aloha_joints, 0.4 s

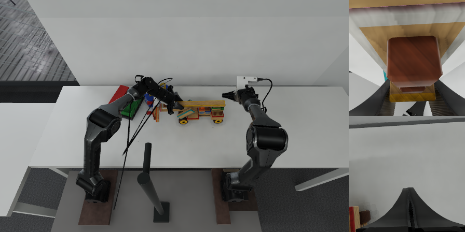R joints -5 94 -63 -18 25 13, 425 -367 149, 60 -19 -77, -14 -98 14, 0. L joints -28 122 -101 -50 56 -99, 382 -75 138, 2 -73 -68, 100 2 1, 31. Camera -175 -37 889, 54 0 -84, 0 -100 0
[-0.487, 2.121, -1.760, -0.881, 0.985, -1.724, 0.34, -0.087, 1.649, -1.097, -0.316, 0.440, 0.219, 0.00]

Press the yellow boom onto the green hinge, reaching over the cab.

[-0.487, 2.121, -1.760, -0.881, 0.985, -1.724, 0.00, 0.039, 1.621, -1.249, -0.119, 0.785, 0.073, 0.00]
